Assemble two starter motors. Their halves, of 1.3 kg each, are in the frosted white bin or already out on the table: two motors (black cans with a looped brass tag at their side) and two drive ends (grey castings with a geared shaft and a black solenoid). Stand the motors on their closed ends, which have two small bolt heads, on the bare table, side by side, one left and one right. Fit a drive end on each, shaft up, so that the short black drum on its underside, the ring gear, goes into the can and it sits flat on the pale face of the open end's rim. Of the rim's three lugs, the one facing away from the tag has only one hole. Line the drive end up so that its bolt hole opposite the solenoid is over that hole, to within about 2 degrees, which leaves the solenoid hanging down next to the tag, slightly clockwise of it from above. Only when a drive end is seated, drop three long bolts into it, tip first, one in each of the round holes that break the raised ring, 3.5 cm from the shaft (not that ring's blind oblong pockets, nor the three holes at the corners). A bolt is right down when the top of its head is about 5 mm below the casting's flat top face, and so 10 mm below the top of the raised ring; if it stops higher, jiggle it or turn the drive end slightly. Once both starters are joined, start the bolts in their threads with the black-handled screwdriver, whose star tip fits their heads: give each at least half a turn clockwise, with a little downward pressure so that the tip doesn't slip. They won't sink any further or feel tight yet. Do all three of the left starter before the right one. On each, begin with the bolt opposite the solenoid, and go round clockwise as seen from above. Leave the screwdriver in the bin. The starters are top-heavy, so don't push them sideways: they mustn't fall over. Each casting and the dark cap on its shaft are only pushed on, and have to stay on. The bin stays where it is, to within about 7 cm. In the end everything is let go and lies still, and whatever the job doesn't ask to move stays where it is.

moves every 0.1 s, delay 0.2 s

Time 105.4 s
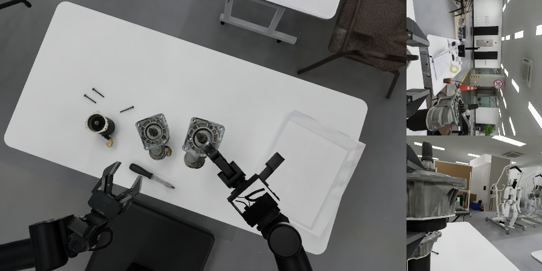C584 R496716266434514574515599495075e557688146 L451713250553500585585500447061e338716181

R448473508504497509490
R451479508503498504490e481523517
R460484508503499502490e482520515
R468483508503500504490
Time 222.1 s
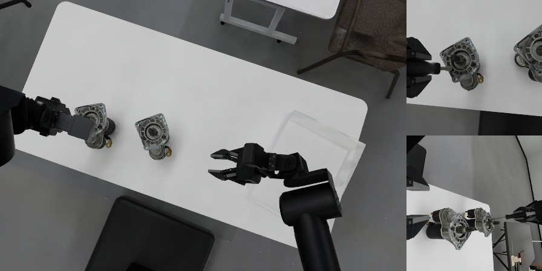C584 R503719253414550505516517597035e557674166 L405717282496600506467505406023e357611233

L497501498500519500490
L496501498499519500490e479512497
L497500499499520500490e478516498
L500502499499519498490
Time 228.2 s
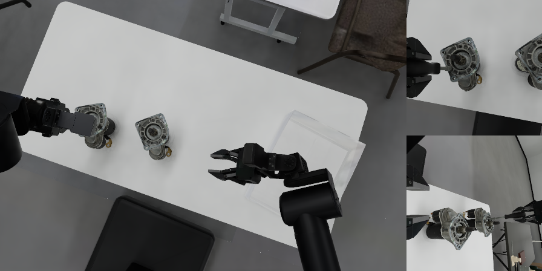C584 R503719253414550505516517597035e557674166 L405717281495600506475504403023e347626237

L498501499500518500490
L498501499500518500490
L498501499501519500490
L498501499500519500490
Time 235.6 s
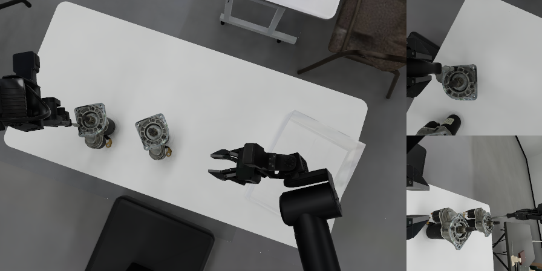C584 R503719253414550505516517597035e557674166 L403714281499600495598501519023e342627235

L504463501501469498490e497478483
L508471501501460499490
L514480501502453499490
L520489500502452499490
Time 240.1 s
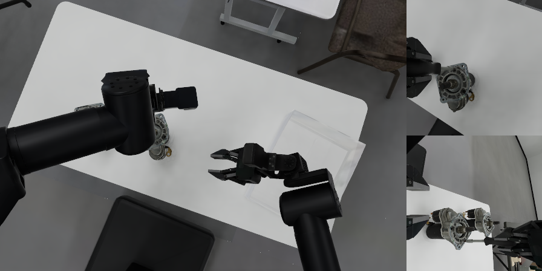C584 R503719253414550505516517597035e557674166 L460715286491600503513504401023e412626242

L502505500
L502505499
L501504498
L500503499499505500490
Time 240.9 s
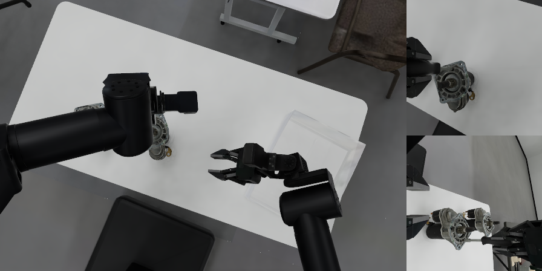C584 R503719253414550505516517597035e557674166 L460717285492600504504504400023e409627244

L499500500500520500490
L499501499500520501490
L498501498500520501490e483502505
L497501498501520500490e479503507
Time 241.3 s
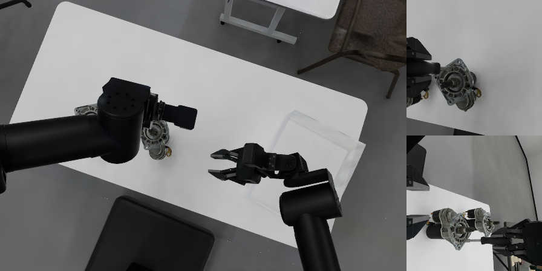C584 R503719253414550505516517597035e557674166 L461717285493600506474504403023e403625245

L497504497500519499490
L497503498500519500490
L496502499500520500490
L496502500500520500490
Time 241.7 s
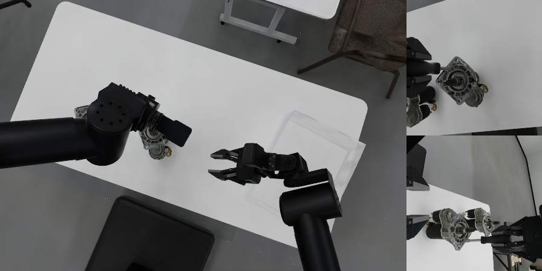C584 R503719253414550505516517597035e557674166 L460718285496600509447505415023e396625247

L495501501500519500490e483504504
L496501501500519500490e483506504
L497502500500519500490
L497502499500520500490
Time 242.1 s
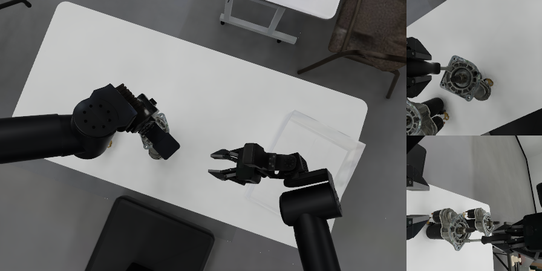C584 R503719253414550505516517597035e557674166 L460717285498599511427506432023e391625247

L497504500500520500490
L497504501500510500490
L498503500
L498503500
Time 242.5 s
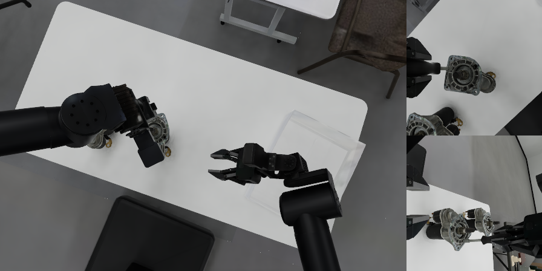C584 R503719253414550505516517597035e557674166 L459718285503599511410507458023e386626248

L498502500
L500500500
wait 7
L499500500500505500490
L499501499500509501490
L498501499501514501490
L499502499501518501490
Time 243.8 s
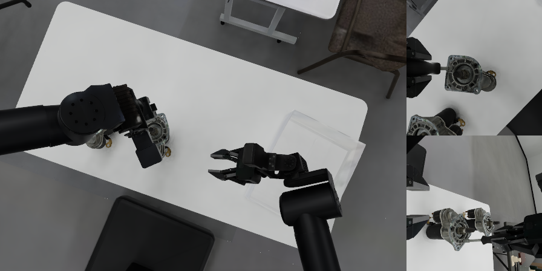C584 R503719253414550505516517597035e557674166 L459718285503599511408507461023e386626248

L499502499501518500490
L499503499502518500490
L499503498502519500490
L499503498502519501490
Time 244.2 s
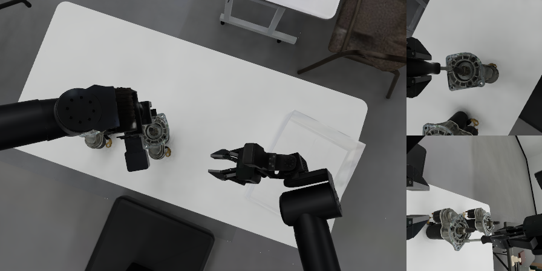C584 R503719253414550505516517597035e557674166 L459718284504599512401506485023e385626248

L499503498502518501490
L499503498502518501490e497507503
L499502498501519501490e498508503
L499502498500519501490
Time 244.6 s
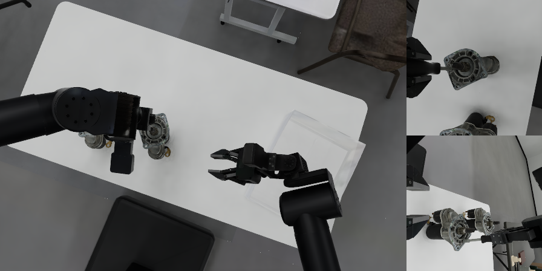C584 R503719253414550505516517597035e557674166 L459718283507599514401505514023e385627248

L499501499500519501490
L500501499501519501490
L501501499501519501490
L501501499500519501490
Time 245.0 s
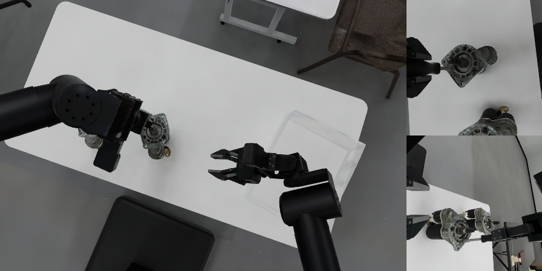C584 R503719253414550505516517597035e557674166 L458718283510599514411502545023e386629249

L501501499500518501490
L501502499500518502490
L502502499500519502490e509511503
L502502499499519502490e507512503
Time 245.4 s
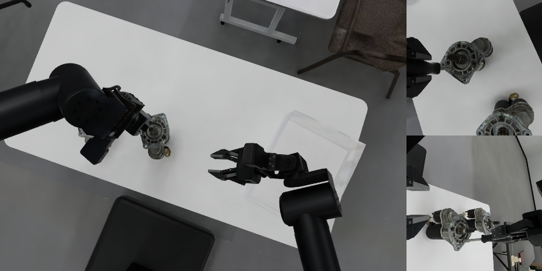C584 R503719253414550505516517597035e557674166 L458718283511599512427500568023e390630249

L502503499499519501490
L502503498499519501490
L501503498499519501490
L501502497499520502490
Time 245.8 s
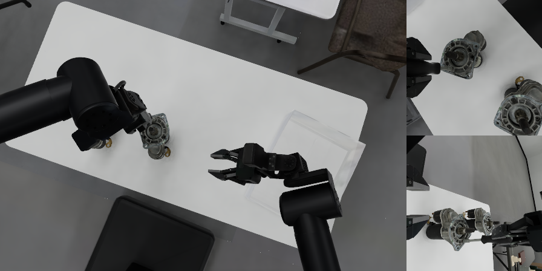C584 R503719253414550505516517597035e557674166 L458718284512599509449498586023e393633250

L501501497499520502490
L501501496499519502490
L501500496499519501490
L501501497499520501490
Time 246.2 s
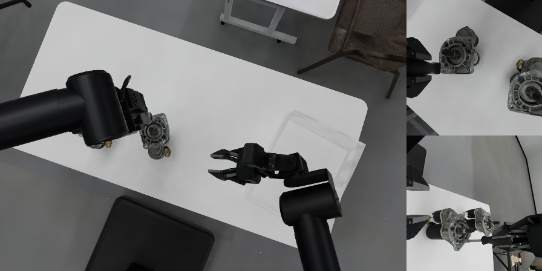C584 R503719253414550505516517597035e557674166 L458718285512599505475498597023e394633250

L500501497499520501490
L500501497499519501490
L499502497499519501490
L499502497499520502490
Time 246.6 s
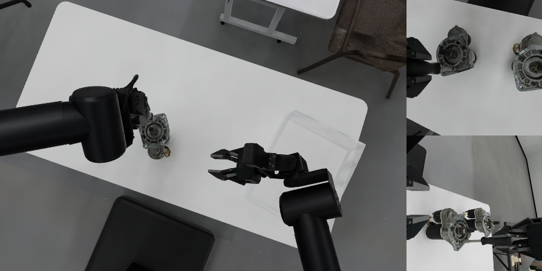C584 R503719253414550505516517597035e557674166 L459718285511599502504497600023e393631249

L499502496499520502490
L499502496499519501490
L498502497499519501490
L498503497499519501490
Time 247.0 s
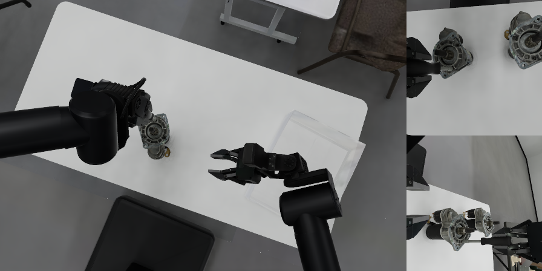C584 R503719253414550505516517597035e557674166 L459718286510600500533497594023e391628249

L498503496499519501490
L497502496499519501490
L497502496499519501490
L497503497499519502490e493507503
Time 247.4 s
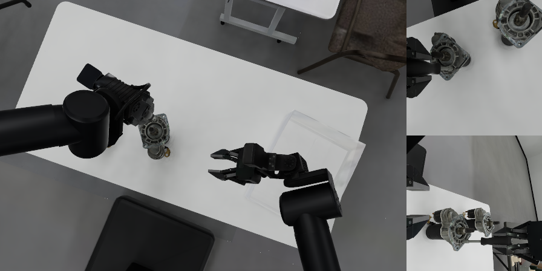C584 R503719253414550505516517597035e557674166 L459718286509600498558497581023e389628249

L497503497499519502490e494508503
L498504497498519501490
L498504497498519501490
L498505498499518501490
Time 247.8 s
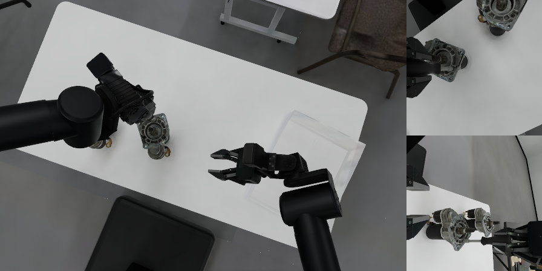C584 R503719253414550505516517597035e557674166 L459717286506600496579497561023e387629249

L498505497499519501490
L498505497499519501490
L497505498499518501490
L497504498499519502490
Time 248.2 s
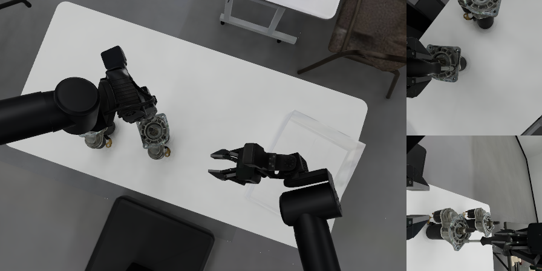C584 R503719253414550505516517597035e557674166 L460718286505600495593497536023e386631250

L498504498499511502490
L498504498
L497504498
L497503498
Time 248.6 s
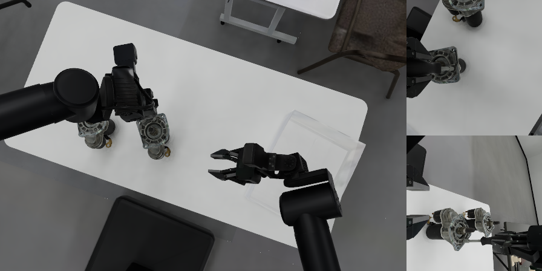C584 R503719253414550505516517597035e557674166 L460718286503600494599498517023e387633251

L500500500500500500490
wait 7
L500492500
L501483501499500501490
L502470501499493501490
L504462502500486499490
L504459501501477498490
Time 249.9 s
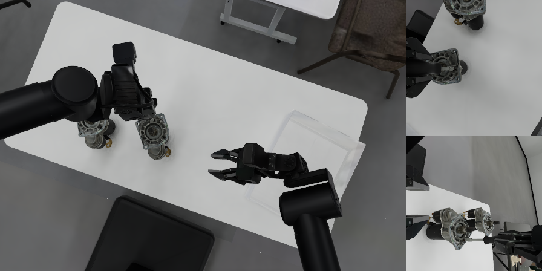C584 R503719253414550505516517597035e557674166 L459714286501600493598501519023e387632250

L502460501501469499490
L502469497501460499490
L504478496502453499490
L505488493501452499490
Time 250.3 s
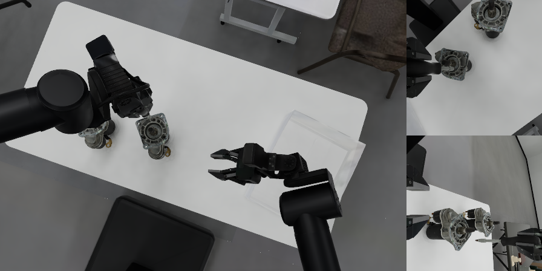C584 R503719253414550505516517597035e557674166 L459701286505600493582500557023e386624247

L507492492501453499490
L506495491501452499490
L508496490502452497490
L509497489501452496490
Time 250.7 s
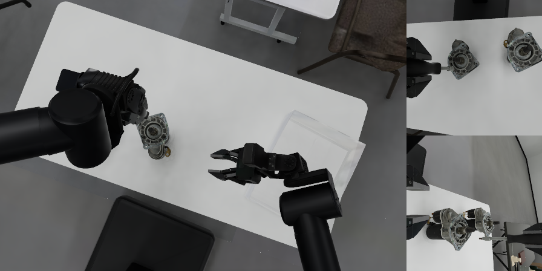C584 R503719253414550505516517597035e557674166 L460698284509600497530500595023e391618244

L508497487499449496490
L507497486498441496490e503481489
L504494487499430497490e492466482
L502489492499418498490e482459479
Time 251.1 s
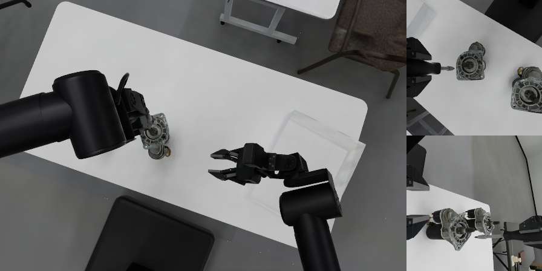C584 R503719253414550505516517597035e557674166 L463699279514599505469500595023e397622245

L497487495498406499490e476458477
L489489500493396502490e477462478
L480492503488390505490e480467480
L473496502485389506490e488473482
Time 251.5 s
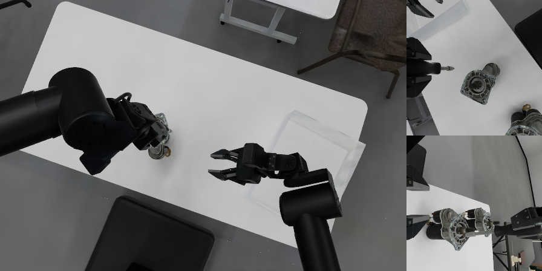C584 R503719253414550505516517597035e557674166 L471699273521597509438506578023e396618243

L471500498483393507490e498479484
L472503492485399507490e512485487
L476505487487404508490e526493489
L480510484488409507490e538504494
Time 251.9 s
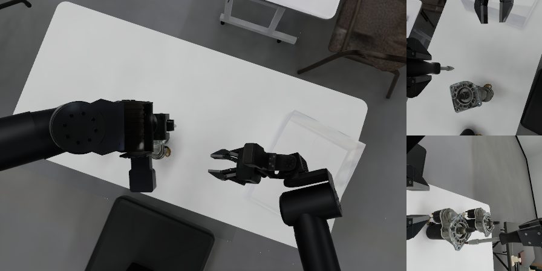C584 R503719253414550505516517597035e557674166 L474695276514598516402515490023e393610238

L483514482490412507490e546516500
L486524483491420506490e547530507
L489531483493429505490e546541511
L492536483494445504490e538544513
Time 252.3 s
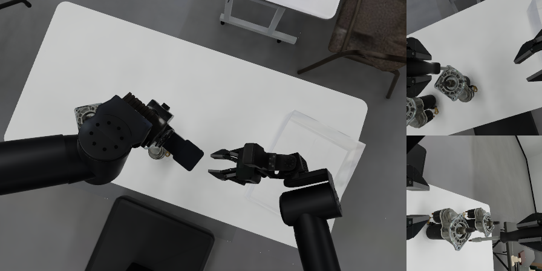C584 R503719253414550505516517597035e557674166 L471697277500599512446510417023e402612237

L496536485494461503490e529542511
L503524493496482501490
L504513500499492499490
L503505499
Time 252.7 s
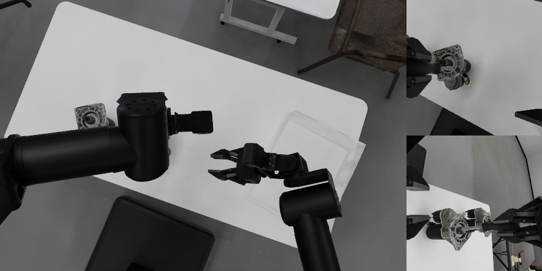C584 R503719253414550505516517597035e557674166 L468710273490600503509504400023e414626241

hold
L501498500
L500498500
L500498500
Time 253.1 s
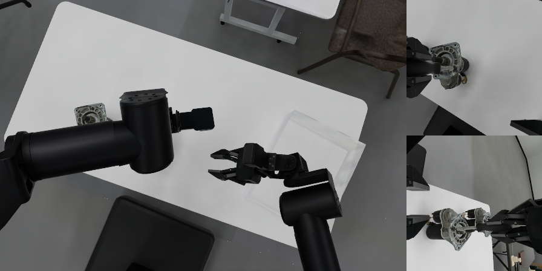C584 R503719253414550505516517597035e557674166 L469712273491600502514503401023e415629242

hold
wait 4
L501504499500501501490
L501509499
L500512499
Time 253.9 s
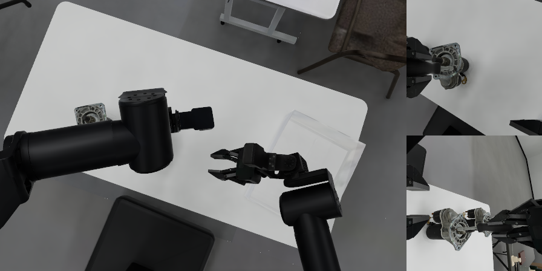C584 R503719253414550505516517597035e557674166 L469712273491600502514503401023e415629242

L499512501
L500509501e504501498
L499505501e504499497
L500501502
